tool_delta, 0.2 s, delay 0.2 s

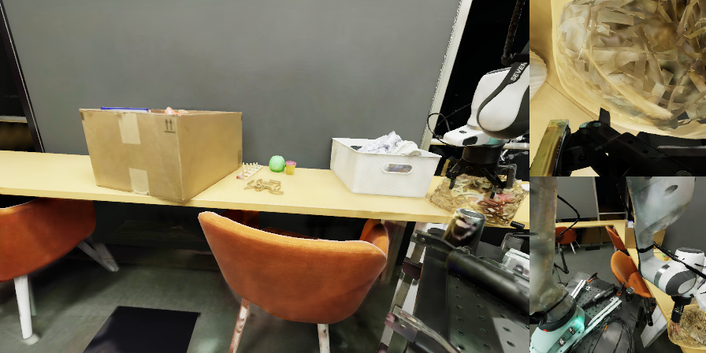R 643 220 597, 23 97 12, 59 -4 -81, 89. Camera 292, 1 31 95, 100 -5 0

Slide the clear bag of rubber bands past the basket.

R581507523500500487499
